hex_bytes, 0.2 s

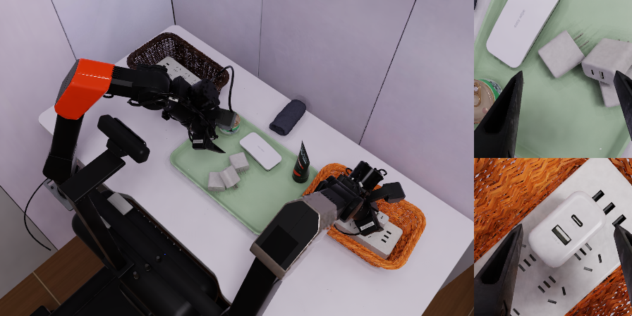R 346 1033 493, 64 76 9, 17 -3 -98, 62. L -34 954 677, 62 78 1, -28 23 -93, 62. Camera 1115, 0 84 55, 100 0 0

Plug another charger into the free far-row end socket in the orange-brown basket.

81E7736B89257E987B53E8247E28597E776F988566
